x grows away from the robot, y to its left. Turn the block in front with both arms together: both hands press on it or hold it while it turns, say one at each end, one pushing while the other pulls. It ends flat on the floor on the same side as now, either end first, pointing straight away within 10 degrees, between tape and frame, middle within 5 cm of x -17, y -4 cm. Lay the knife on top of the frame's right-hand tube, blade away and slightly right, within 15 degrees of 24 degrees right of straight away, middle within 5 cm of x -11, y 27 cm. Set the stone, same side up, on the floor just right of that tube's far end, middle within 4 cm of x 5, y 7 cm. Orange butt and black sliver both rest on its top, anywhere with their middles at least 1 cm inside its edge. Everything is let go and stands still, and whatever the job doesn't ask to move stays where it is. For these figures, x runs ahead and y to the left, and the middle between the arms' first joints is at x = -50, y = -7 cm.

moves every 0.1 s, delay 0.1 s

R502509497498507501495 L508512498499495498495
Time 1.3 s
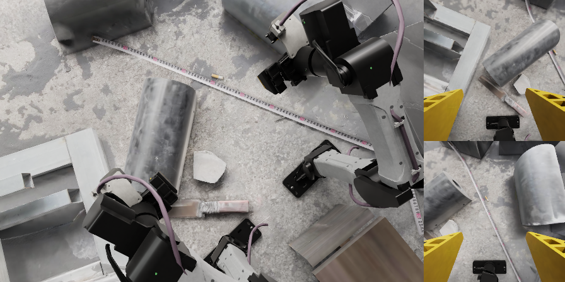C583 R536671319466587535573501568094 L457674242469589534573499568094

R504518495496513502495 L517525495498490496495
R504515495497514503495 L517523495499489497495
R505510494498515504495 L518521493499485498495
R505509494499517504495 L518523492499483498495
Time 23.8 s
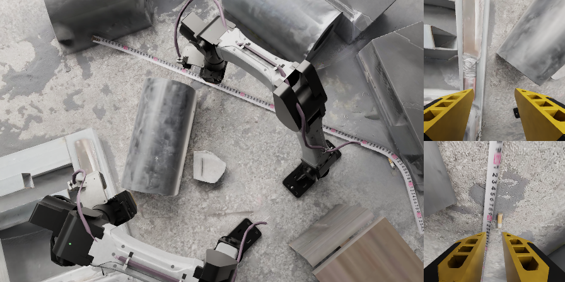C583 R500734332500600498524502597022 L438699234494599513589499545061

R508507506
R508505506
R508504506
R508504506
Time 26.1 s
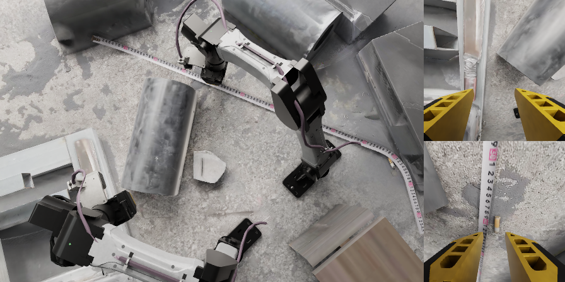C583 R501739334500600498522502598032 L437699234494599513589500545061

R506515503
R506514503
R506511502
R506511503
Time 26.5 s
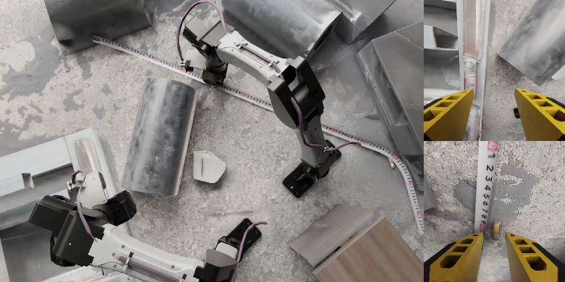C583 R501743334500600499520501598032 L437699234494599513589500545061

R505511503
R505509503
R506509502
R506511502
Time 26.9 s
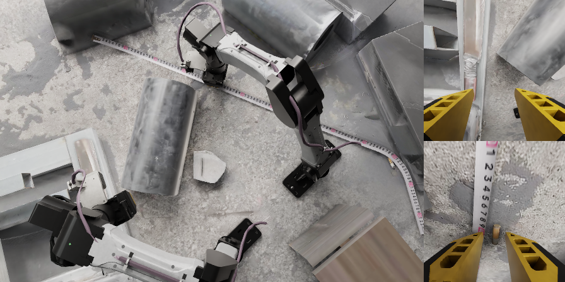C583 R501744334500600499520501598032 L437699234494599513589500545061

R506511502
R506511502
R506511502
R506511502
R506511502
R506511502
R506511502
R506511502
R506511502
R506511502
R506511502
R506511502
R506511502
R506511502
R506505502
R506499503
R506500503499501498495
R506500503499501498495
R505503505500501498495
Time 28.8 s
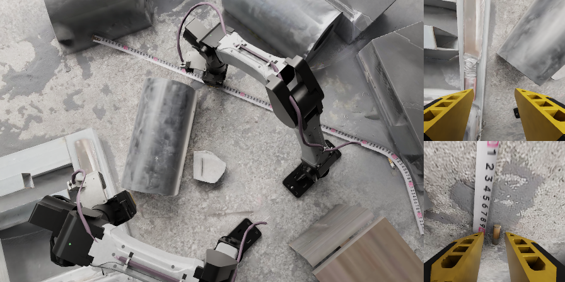C583 R500744333499600498520502598028 L437699234494599513589500545061

R505506506501501498495
R506509506501501498495
R506511506
R507511506501501497500
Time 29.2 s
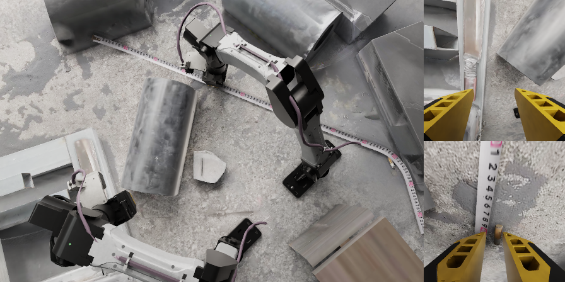C583 R500744333499600497520503598023 L437699234494599513589500545061

R507511506501502497500
R507511506501502497500
R507511505501502497500
R507511506501502497500
R507511505501502497500
R507511506501502497500
R507511505501502497500
R507511505501502497500
R507511505501502497500
R507511506501502497500
R507511505501502497500
R507511505501502497500
R507502506501502497500
R507492506501502497500
R507493508501502497500
R505493511
R502494512
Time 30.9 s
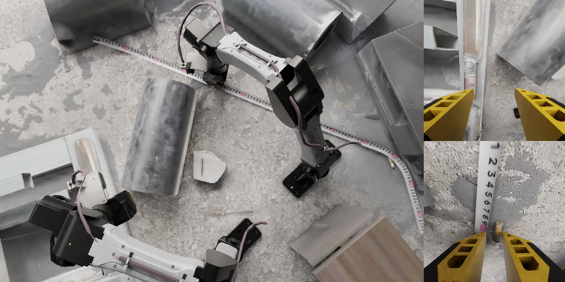C583 R501744333501600497520503598023 L437699234494599513589500545061

R502495509
R502496507
R501496507
R501496507
R501496507
R501496507
R501495507
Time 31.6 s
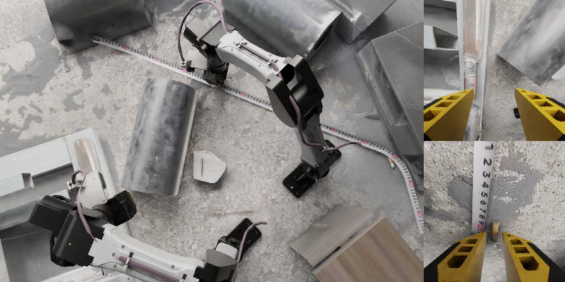C583 R502744334501600498520502598023 L437699234494599513589500545061

R501496506
R501497504
R501499502
R501499502
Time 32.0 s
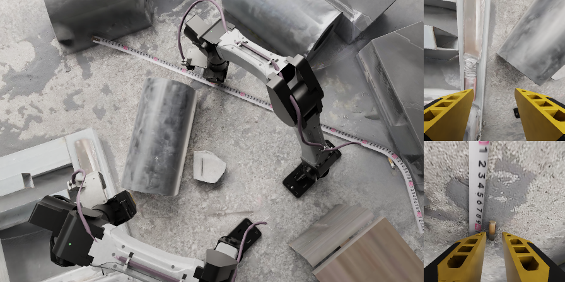C583 R502743335501600498521501598023 L437699234494599513589500545061

R501499502
R501499502
R501499502
R500499502
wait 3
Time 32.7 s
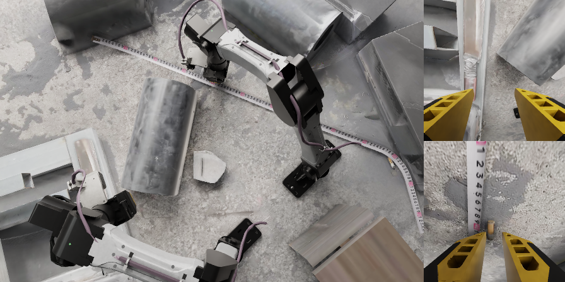C583 R502743336501600499521501598023 L437699234494599513589500545061

hold
R500504499
R500508499
R501512498
R502516497
R504515495
R505512494
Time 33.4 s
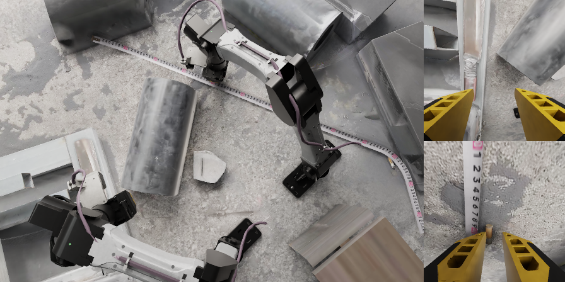C583 R501745336500600499521501598023 L437699234494599513589500545061

R504509495498500499495
R504508495498500499495
R504508495499500499495
R504508495499500499495
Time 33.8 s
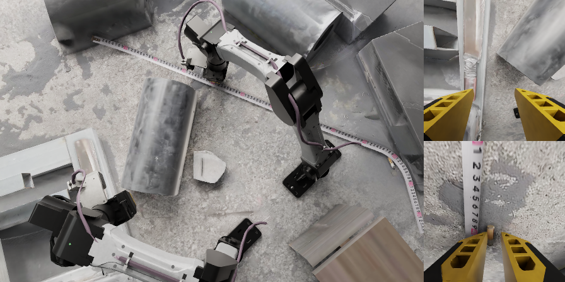C583 R501745336500600499521501598017 L437699234494599513589500545061

R504508495499500499495
R504508496499500499495
R505508497500500498495
R505508498500500498495
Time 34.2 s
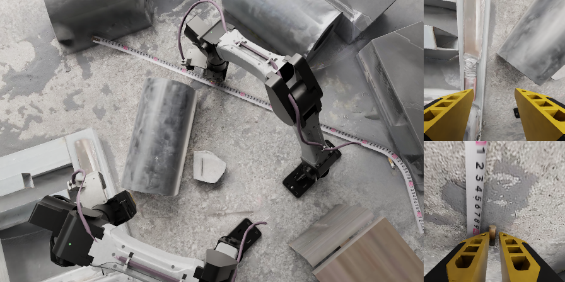C583 R501745335499600497521503598010 L437699234494599513589500545061

R505508499501500498495
R505508500501500498495
R505508500501500498495
R505510499
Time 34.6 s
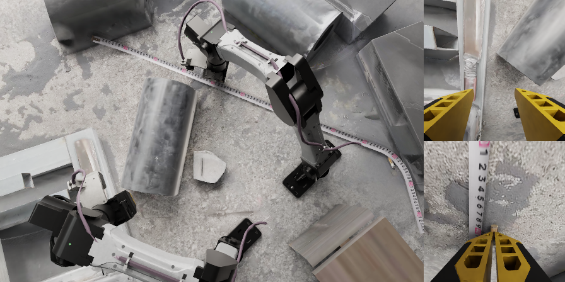C583 R501744335499600498521503598000 L437699234494599513589500545061

R505510499
R505510498
R505510498
R505510498
R505510498
R505493498
R505476498
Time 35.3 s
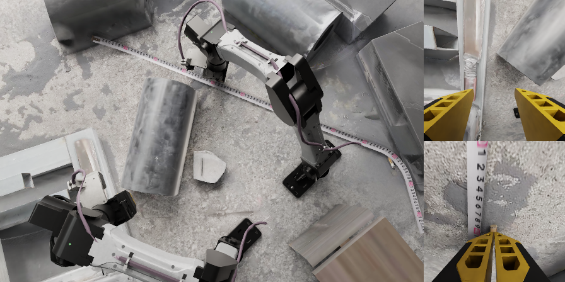C583 R501744336499600498521502598000 L437699234494599513589500545061

R506454493
R502436492503501502500
R502431479505503506500
R503428467506505509500
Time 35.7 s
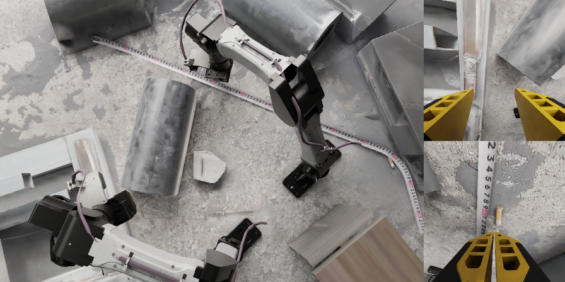C583 R506734332506600494522505597000 L437699234494599513589500545061

R506444457505506509500
R508465449502506507500
R509481448499506505500
R504487463499506505500
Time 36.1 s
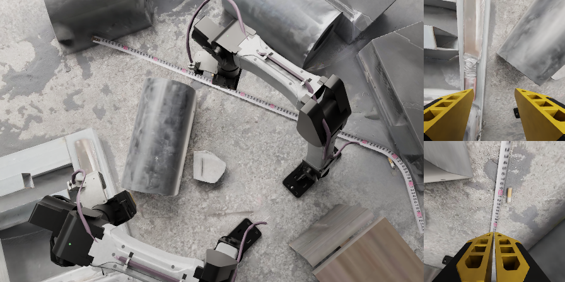C583 R510721319501600498527501596000 L437699234494599513589500545061

R500487463500506506500
R499489458500506507500
R500489448499506507500
R499488461499506507500
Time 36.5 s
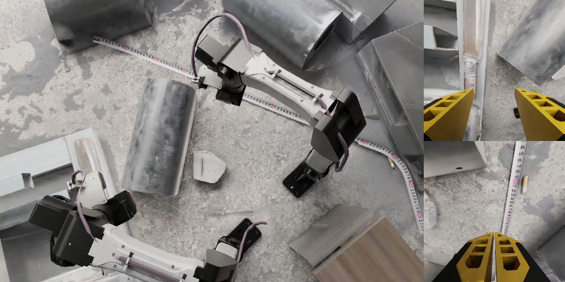C583 R512720309500600499531501595000 L437699234494599513589500545061

R496491461499507508500
R495496458499507507500
R495498448498507507500
R495496460498506507500
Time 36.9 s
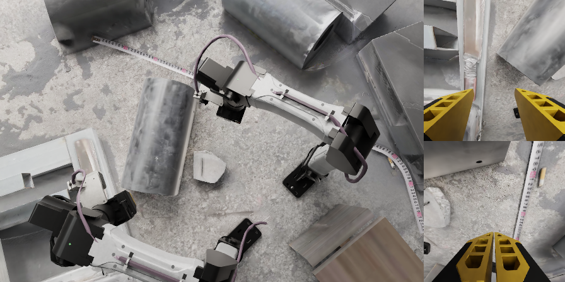C583 R511720297496600500535502594000 L437699234494599513589500545061

R494497462498507507500
R492501459498507506500
R492503450498507506500
R495500463498507505500
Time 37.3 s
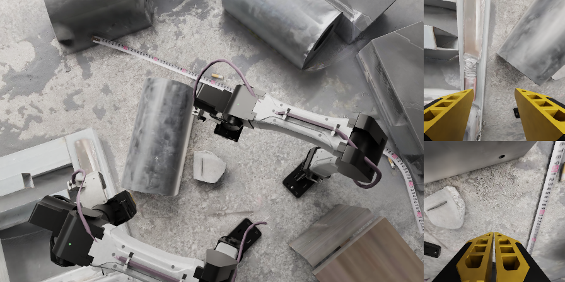C583 R509722286493600500538503592000 L437699234494599513589500545061

R495500465498508505500
R492502464498508506500
R492504460498507506500
R494502465498507505500
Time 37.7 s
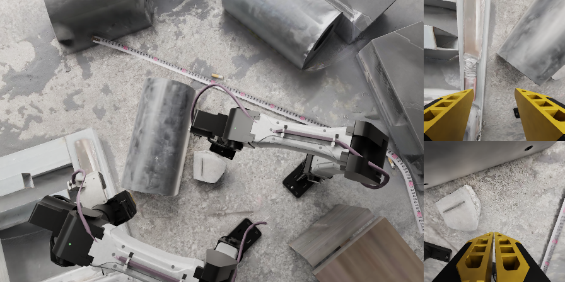C583 R506725275490599500542505591000 L437699234494599513589500545061

R496500471498507504500
R497499476499506504500
R498500480499505504500
R499500483499504503500
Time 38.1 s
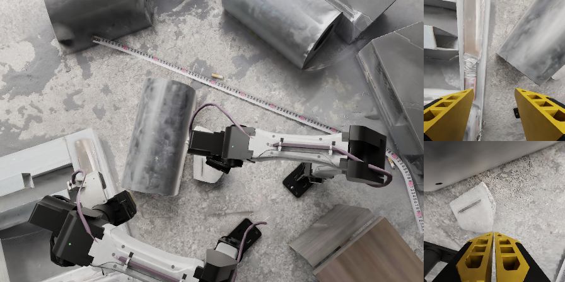C583 R503727268488599499546507589000 L437699234494599513589500545061

R500499486500504503500
R500499487500503503500
R500500487500502502500
R500500488
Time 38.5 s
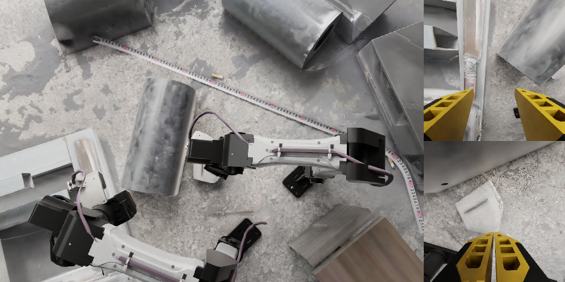C583 R502727265487599499548507587000 L437699234494599513589500545061

R500500489500502502500
R501500491
R502500493
R503500495
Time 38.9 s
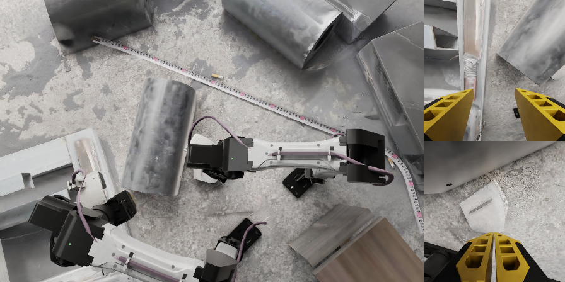C583 R502727263486599499550508586000 L437699234494599513589500545061

R503500495
R503500495
R503500495
R503500495
R503500495
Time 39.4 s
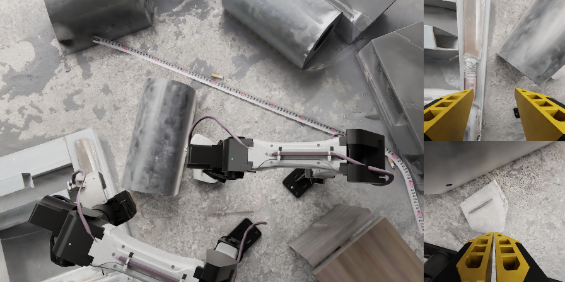C583 R502728263486599499550508586000 L437699234494599513589500545061

R502499496
R501497498
R500496499
R500496500
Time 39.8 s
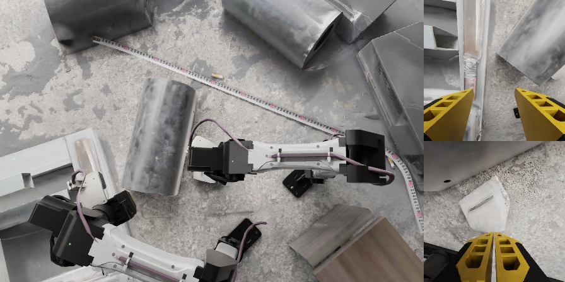C583 R503728262486599499550508586000 L437699234494599513589500545061

R500497500
R500497500
R500497499
R500497499
R500497500
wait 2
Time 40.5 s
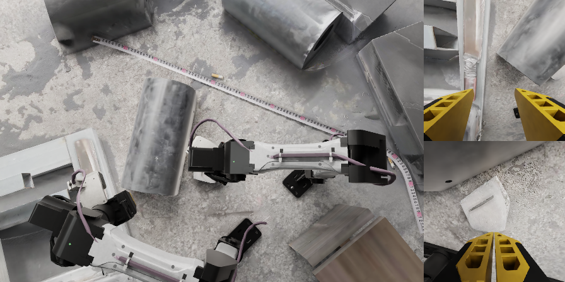C583 R503728262485599499550508586000 L437699234494599513589500545061

hold
hold
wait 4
R504496513500498499508
R509491527500496498508
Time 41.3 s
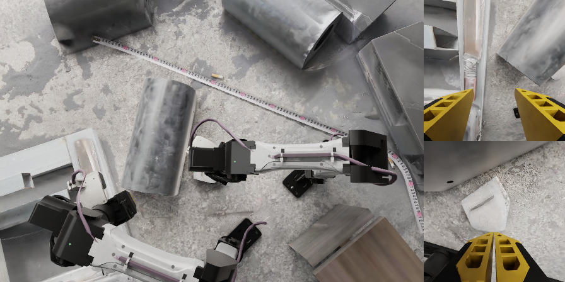C583 R503727262485599499549508587001 L437699234494599513589500545061

R510490529500496498507
R508486532500494499506
R506483533499492500506
R505480538499491500500
